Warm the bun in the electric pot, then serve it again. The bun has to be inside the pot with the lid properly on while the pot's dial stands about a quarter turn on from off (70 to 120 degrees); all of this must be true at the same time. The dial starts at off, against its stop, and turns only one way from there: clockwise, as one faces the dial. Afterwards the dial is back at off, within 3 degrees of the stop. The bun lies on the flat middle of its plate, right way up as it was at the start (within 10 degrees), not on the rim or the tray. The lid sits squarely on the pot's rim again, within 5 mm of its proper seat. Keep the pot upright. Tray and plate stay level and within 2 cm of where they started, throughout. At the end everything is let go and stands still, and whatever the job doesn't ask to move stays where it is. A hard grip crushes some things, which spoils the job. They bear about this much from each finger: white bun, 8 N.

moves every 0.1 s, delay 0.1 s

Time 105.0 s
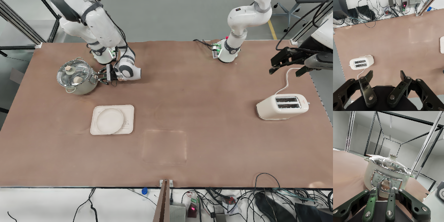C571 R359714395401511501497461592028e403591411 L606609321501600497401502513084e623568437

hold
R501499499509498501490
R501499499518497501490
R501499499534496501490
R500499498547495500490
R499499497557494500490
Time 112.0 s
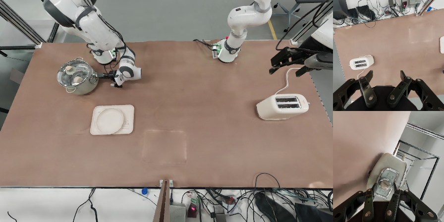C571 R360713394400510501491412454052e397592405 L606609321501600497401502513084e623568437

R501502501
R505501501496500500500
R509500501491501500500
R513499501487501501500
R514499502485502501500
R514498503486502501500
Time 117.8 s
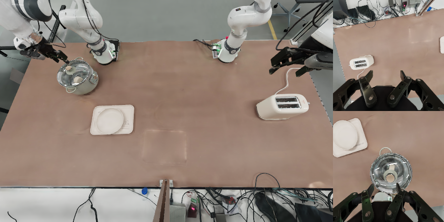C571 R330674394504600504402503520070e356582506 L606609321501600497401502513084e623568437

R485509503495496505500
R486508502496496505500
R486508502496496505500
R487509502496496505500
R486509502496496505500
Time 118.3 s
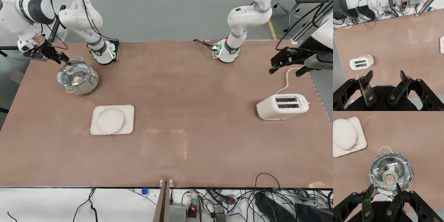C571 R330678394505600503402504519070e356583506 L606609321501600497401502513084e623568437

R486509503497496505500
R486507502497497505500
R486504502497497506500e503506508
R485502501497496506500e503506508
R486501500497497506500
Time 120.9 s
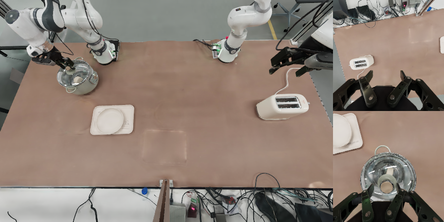C571 R327690394501600498401501515070e356582505 L606609321501600497401502513084e623568437

R495503500502502501478
R495503500502502500478
R495502500502502500480
R496502500
R497501499
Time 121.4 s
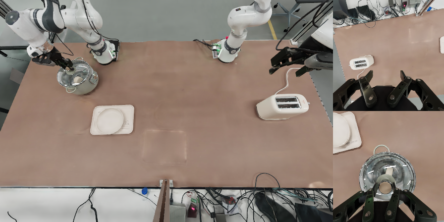C571 R326691394500600499401500516048e356581504 L606609321501600497401502513084e623568437

R498500499
hold
R500498499
R501498499
R502498499
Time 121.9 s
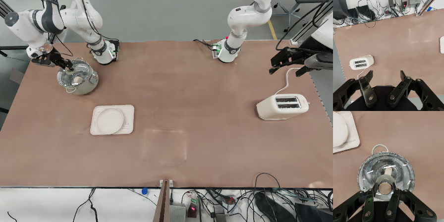C571 R325691394500600500401500516048e355579502 L606609321501600497401502513084e623568437

R502498499
R502499500500500500460
R503499500500500500460
R503499500500500500460
R503499500500500500460
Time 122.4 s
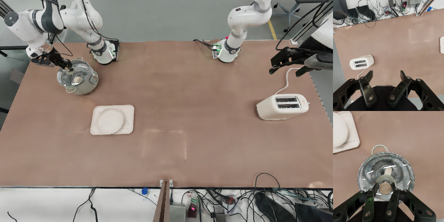C571 R325691394500600500401500516046e355579502 L606609321501600497401502513084e623568437

R503499500500500500460
R503499500
R503499500
R503499500
R503499500
R503491500
R503482500
R508471498
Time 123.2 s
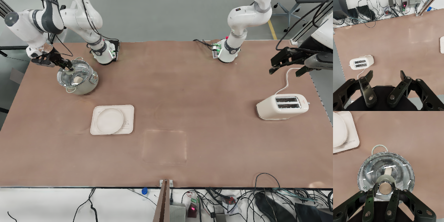C571 R325691394499600501401499517046e355579502 L606609321501600497401502513084e623568437

R514460495
R527461490497500498490e492519524
R537466488497500498490e489518521
R545473487497499498490
R535481491497499498490
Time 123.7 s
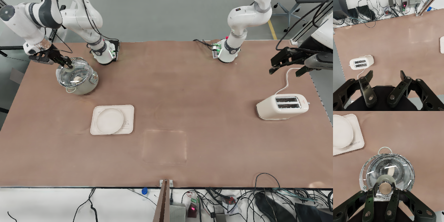C571 R332682392498600502401498517046e354582505 L606609321501600497401502513084e623568437

R535486491498499498490
R537490490
R544492489
R536493491
R537496490
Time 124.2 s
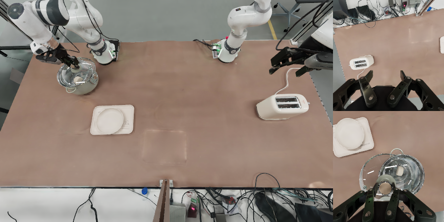C571 R347679389498600501401498517046e350583505 L606609321501600497401502513084e623568437

R539498489
R544500487
R535501487
R536503485
R538505483
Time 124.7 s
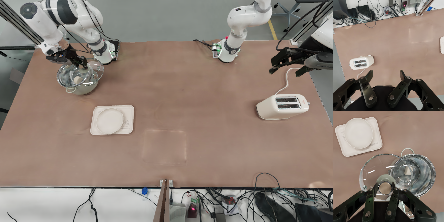C571 R361678387498600501401498516046e347581502 L606609321501600497401502513084e623568437

R544505481
R535503483
R536504482
R538505480
R543507478
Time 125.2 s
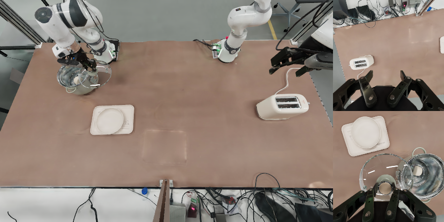C571 R374681384498600500401498516046e347576494 L606609321501600497401502513084e623568437

R535506481
R532514482
R530522482
R532529482
R525524485
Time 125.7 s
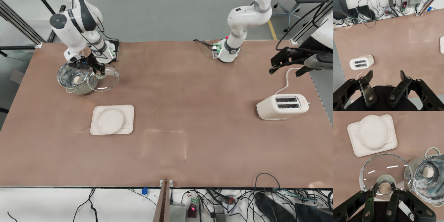C571 R387687380499600500401499516046e349571483 L606609321501600497401502513084e623568437

R520530487
R516535487
R515540487
R512533490
R509537492
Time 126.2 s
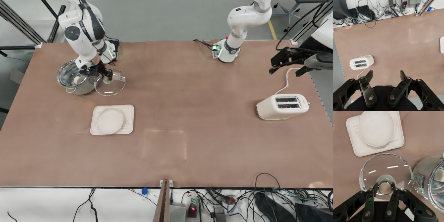C571 R393699378498600500401498515046e355566469 L606609321501600497401502513084e623568437

R507537493
R505536493
R503532495
R502527495
R502522495
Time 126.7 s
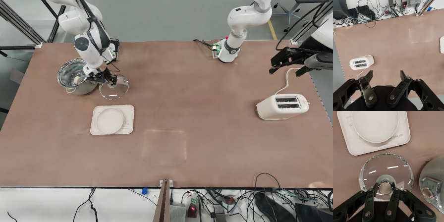C571 R395711377498600501401498515046e362565455 L606609321501600497401502513084e623568437

R502518495
R501515495
R501510495
R500508495
R500508495
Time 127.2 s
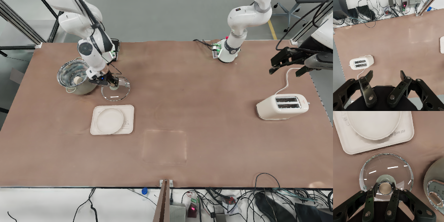C571 R396718377498600502401498515046e365565447 L606609321501600497401502513084e623568437

R501509495
R500510495
R500509496
R500507496
R500504495
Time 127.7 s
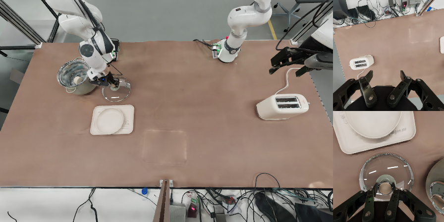C571 R396720377498600501401498515046e367565445 L606609321501600497401502513084e623568437

R500502495
R500500494
R500500494
R499500495
R498501497
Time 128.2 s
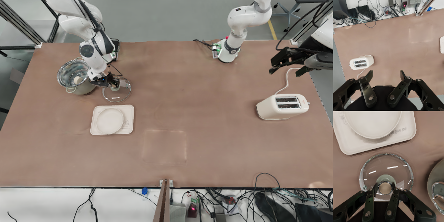C571 R396721377499600501401499517046e367566444 L606609321501600497401502513084e623568437

R498501498
R497501499
R497500499
R498500499
hold
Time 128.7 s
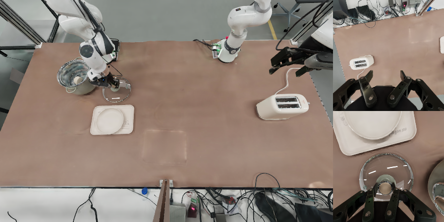C571 R396721376500600500401500517046e367566443 L606609321501600497401502513084e623568437

hold
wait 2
R500502500
R500504500
R500506500
R500508500
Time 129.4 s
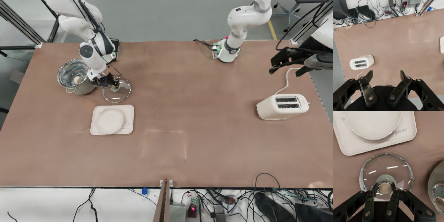C571 R396722376500600500401500516046e368566442 L606609321501600497401502513084e623568437

R499508501
R500509501
R500506500
R500504500
R500502500500500500520
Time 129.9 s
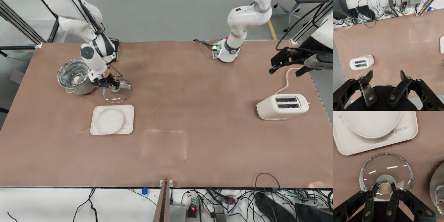C571 R396724376500600500401500516046e369566440 L606609321501600497401502513084e623568437

R500500500500500500520
R500500500500500500520
R500500501500500500513
R499501503
R499502504
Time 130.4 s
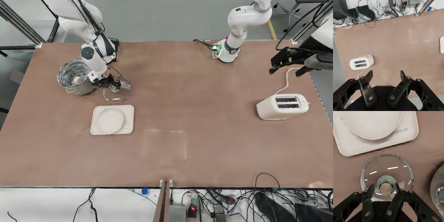C571 R396724375500600500401500516066e369567439 L606609321501600497401502513084e623568437

R499502504
R499502504
R499502504
R499501504
R499501503
R500490501
R500480500
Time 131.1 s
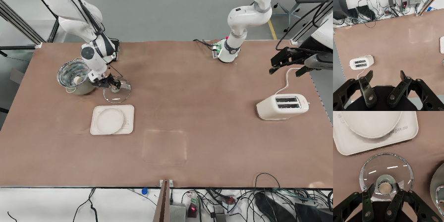C571 R396724376500600500401500516066e369566440 L606609321501600497401502513084e623568437

R496460501500502500500
R492442502500504500500
R476431504499507500500
R460426506498509500500
R449439509497509500500
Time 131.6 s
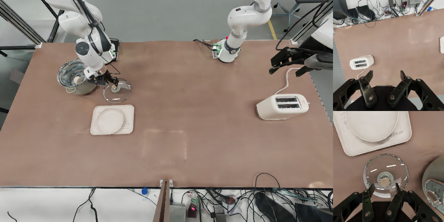C571 R394713376500600503402500519066e363565452 L606609321501600497401502513084e623568437

R443454512497507501500
R442468514497505502500
R454480511498504503500
R454486509498504504500
R452488509498504504500
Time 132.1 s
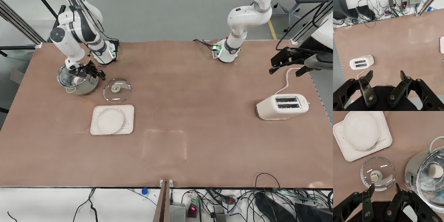C571 R379698380504600502404503528066e353568477 L606609321501600497401502513084e623568437

R445488509499504504500
R452489508499503504500
R451489508498503504500
R449489509498504504500
R444490511498504504500
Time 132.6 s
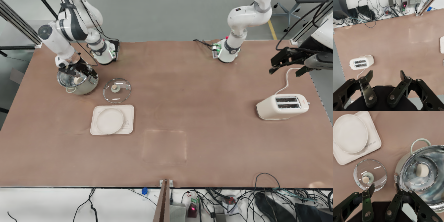C571 R365697382504600502406503533066e353571484 L606609321501600497401502513084e623568437

R452491510498504504500
R451492511499504504500
R449493511499504505500
R444494512499504505500
R452494511499504505500
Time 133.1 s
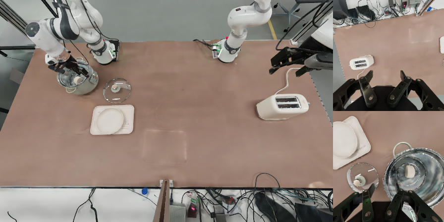C571 R350696385504600501407503538066e354572489 L606609321501600497401502513084e623568437

R451497511499504504500
R449499511500504504500
R445501512500504505500
R451501509500504505500
R457507506500504505500
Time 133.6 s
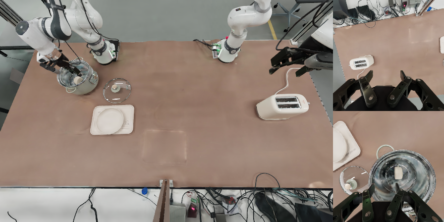C571 R336697388505600500410504542066e357573490 L606609321501600497401502513084e623568437

R463512503500503505500
R466517503501502506500
R468518504502502506500
R472516505503502505500
R477514504502501505500
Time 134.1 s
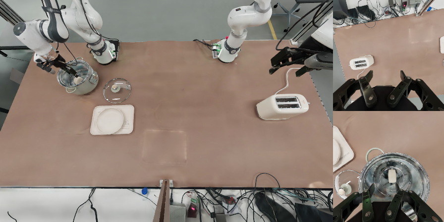C571 R329701389504600498411505546066e357571487 L606609321501600497401502513084e623568437

R479511503502500505500
R481510502501500505500
R482510502501500505500
R484510503501499505500
R485510503501499505500
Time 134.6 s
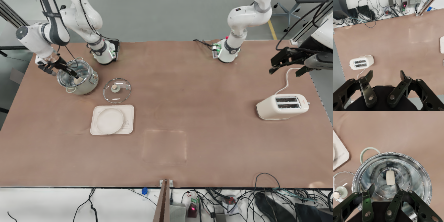C571 R327705389504600499412504547066e356569481 L606609321501600497401502513084e623568437

R486507503501499505500
R486504503501499504500
R486502502501499504500
R486501502501500504500
R486500501501500504500
